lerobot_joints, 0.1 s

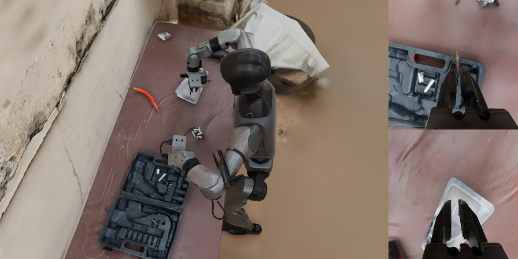R joints -73 -83 81 8 17 -12 64, 242 -240 70, -7 22 -97, 96 27 -1, 10. L joints -76 84 -80 -25 -47 34 -36, 227 126 67, 6 -44 -90, -99 -12 0, 6. Camera 73 674 1119, 10 -55 -83, -98 -19 1
{"right_j1.pos": -72.6, "right_j2.pos": -82.8, "right_j3.pos": 81.0, "right_j4.pos": 8.4, "right_j5.pos": 17.4, "right_j6.pos": -11.8, "right_j7.pos": 64.1, "right_grip.pos": 12, "left_j1.pos": -76.3, "left_j2.pos": 84.2, "left_j3.pos": -80.1, "left_j4.pos": -25.3, "left_j5.pos": -47.0, "left_j6.pos": 33.5, "left_j7.pos": -36.5, "left_grip.pos": 8}

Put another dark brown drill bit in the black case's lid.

{"right_j1.pos": -72.5, "right_j2.pos": -83.4, "right_j3.pos": 81.0, "right_j4.pos": 0.2, "right_j5.pos": 19.6, "right_j6.pos": -4.3, "right_j7.pos": 61.5, "right_grip.pos": 33, "left_j1.pos": -68.5, "left_j2.pos": 91.4, "left_j3.pos": -75.9, "left_j4.pos": -21.2, "left_j5.pos": -43.5, "left_j6.pos": 26.8, "left_j7.pos": -42.1, "left_grip.pos": 0}
